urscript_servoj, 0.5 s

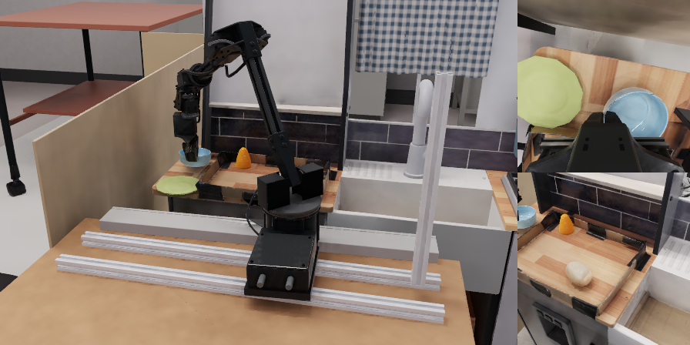R joints 41 32 -5 3 63 -59, 299 263 44, 0 0 -100, 99 15 0, 4. Camera -806 -104 483, 91 18 -38, 19 -98 0
servoj([0.7216, 0.5552, -0.0918, 0.0550, 1.0977, -1.0271])
rq_move(238)

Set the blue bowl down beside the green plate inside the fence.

servoj([0.7220, 0.5745, -0.0863, 0.0627, 1.0668, -1.0203])
rq_move(255)
